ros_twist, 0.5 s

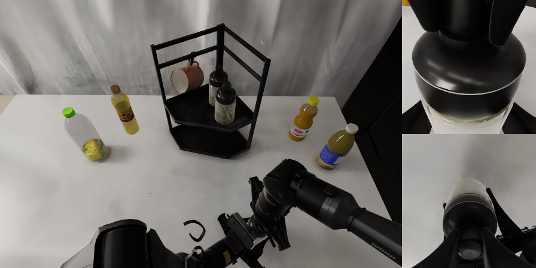R 189 -126 133, 0 1 -100, -95 -32 0, 22. L 189 -126 42, 54 -73 -41, -81 -59 0, 62. Camera 2 1 717, 62 5 -79, 5 -100 -3

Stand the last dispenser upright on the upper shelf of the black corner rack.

right_twist: {linear: {x: -0.001, y: 0.000, z: -0.002}, angular: {x: 0.00, y: 0.00, z: 0.01}}
right_gripper: {position: 0.038}
left_twist: {linear: {x: 0.000, y: 0.000, z: 0.006}, angular: {x: 0.00, y: 0.00, z: 0.00}}
left_gripper: {position: 0.022}
